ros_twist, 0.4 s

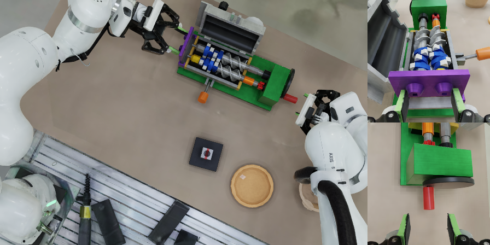R 585 -205 128, 24 51 -83, 95 5 31, 49. L 602 180 109, 5 -90 -42, -100 -5 0, 56. Camera 275 16 1325, 10 5 -99, 44 -90 0

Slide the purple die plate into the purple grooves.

right_twist: {linear: {x: 0.000, y: 0.000, z: 0.000}, angular: {x: 0.00, y: 0.00, z: 0.00}}
right_gripper: {position: 0.048}
left_twist: {linear: {x: -0.004, y: -0.011, z: -0.023}, angular: {x: 0.01, y: 0.03, z: -0.03}}
left_gripper: {position: 0.017}
